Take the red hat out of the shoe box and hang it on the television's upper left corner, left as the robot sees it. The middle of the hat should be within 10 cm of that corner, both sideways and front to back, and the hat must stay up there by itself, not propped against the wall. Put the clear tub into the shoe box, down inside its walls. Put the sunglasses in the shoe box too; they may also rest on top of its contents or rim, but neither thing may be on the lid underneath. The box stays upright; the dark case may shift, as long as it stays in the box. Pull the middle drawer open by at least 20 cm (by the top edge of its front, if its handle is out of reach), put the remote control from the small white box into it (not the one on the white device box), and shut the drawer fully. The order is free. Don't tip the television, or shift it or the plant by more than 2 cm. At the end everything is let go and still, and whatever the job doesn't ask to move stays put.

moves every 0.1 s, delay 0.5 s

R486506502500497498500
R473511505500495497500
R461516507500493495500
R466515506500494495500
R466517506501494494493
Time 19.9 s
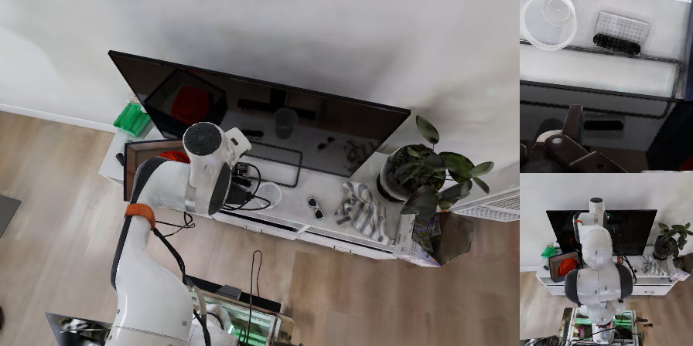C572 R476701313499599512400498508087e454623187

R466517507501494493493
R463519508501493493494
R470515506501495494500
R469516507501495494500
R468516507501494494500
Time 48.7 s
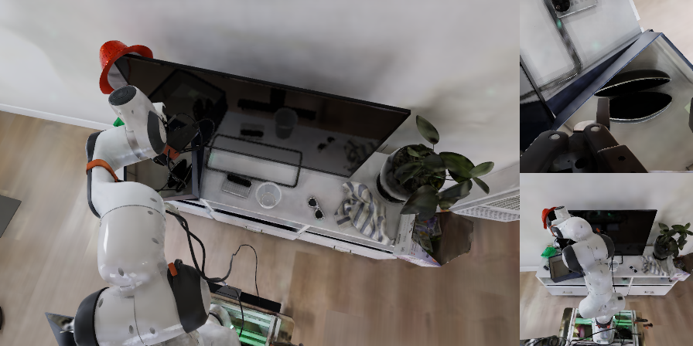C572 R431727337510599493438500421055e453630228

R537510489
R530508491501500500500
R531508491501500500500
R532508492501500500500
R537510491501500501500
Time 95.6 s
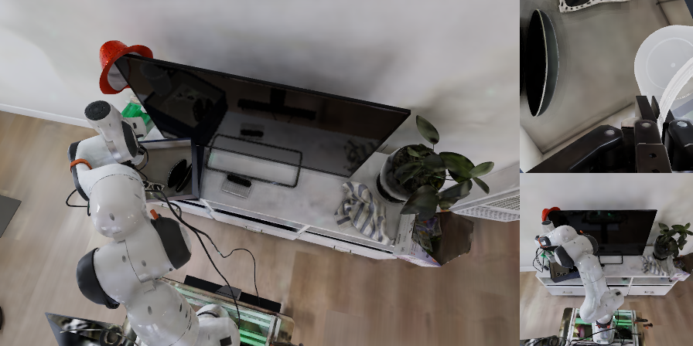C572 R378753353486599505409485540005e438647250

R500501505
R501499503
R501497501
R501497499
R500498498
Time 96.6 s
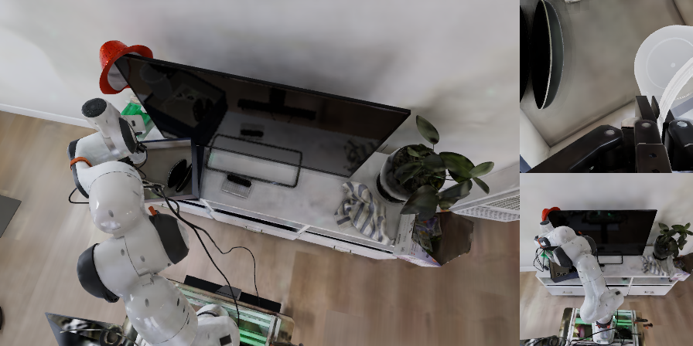C572 R379755355491599504410490542005e436650253

R501500497
R501515497
R501529497
R500536498
R499545502
R499550505
R499547507
R499548507
R498544507
R498540507
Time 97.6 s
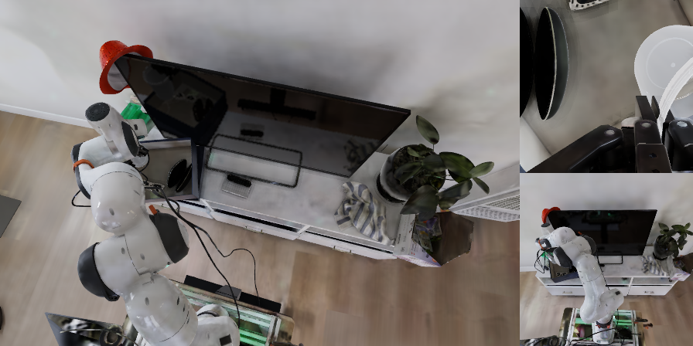C572 R380761353491600503410491542005e436651254

R497532507
R497527508
R497522508
R498519509
R498517509
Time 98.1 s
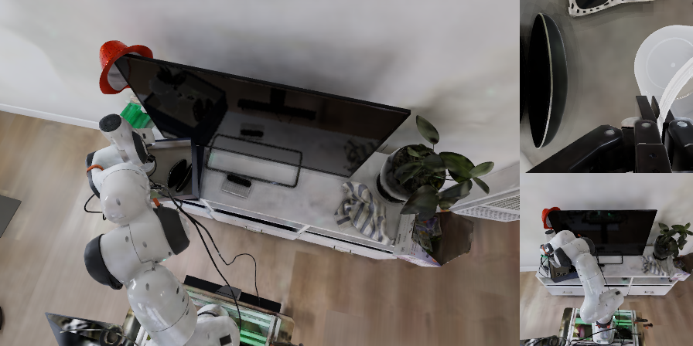C572 R380778353491600502410491542005e435657258

R498513510
R497512510
R497512510
R496513510
R497514510
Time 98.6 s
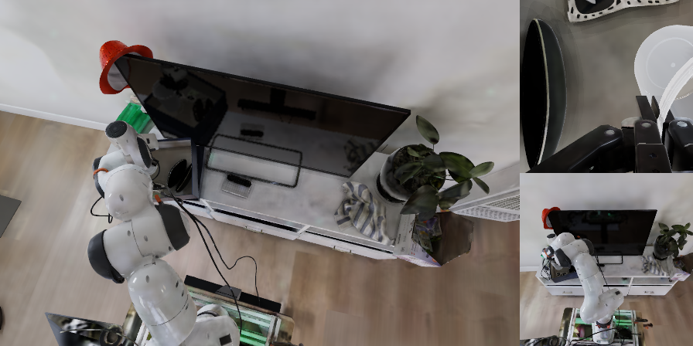C572 R380786352491600502410491542005e434661261

R497512510
R497509511
R497506511
R496505511
R497505511
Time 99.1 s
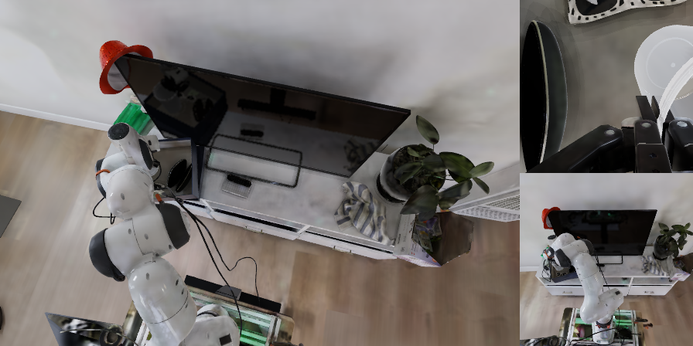C572 R380790352491600502410491542005e433663261

R497505511
R497505509
R498505506
R499504504
R500504501
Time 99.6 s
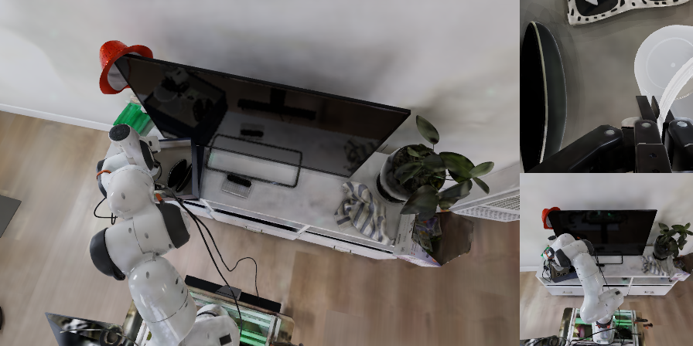C572 R380791352491600502410491542005e433663262

R501504500
R501504499
R501504499
R501504499
R501503499
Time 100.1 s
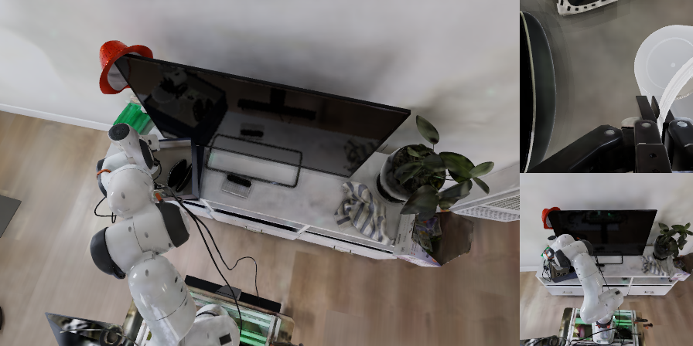C572 R379791354491599504409490541005e432665262

R501503499
R501503499
R501503499
R501503499
R501503499499500500529
R501503499499500500529
R501503499499500500526
R499498500500500500516
R498493501500500500507
R498490500
R499491499
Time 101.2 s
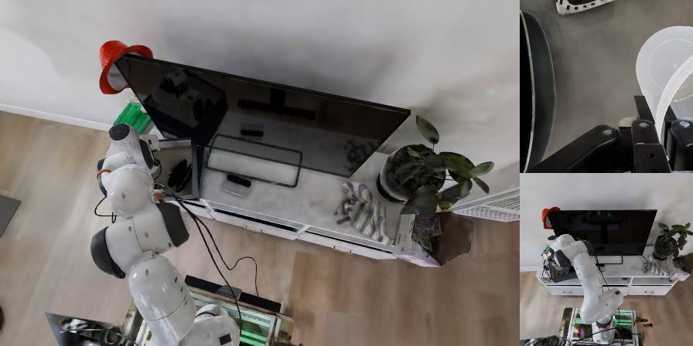C572 R379792354491599504410490541013e432665263

R500494496
R502495495
R502496494
R502497494
R502498495
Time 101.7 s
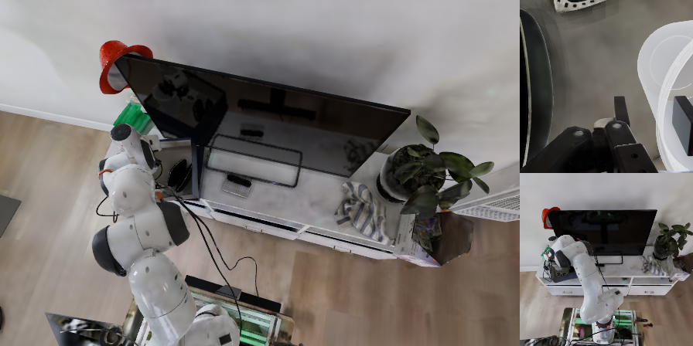C572 R379794355491599505410490541034e432667263

R501486496
R501474496
R502455496500504500500
R503441495500507500500
R515450485499510500500
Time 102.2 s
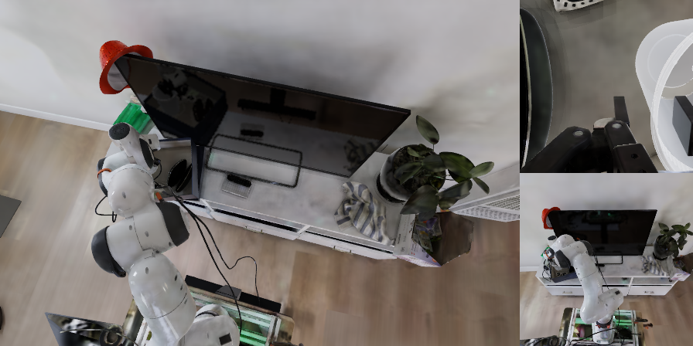C572 R379792355491600504410490542034e432666263

R526464475499512501500
R536481467499513501500
R530494472499510502500
R532500473500509502500
R532504473501510503500
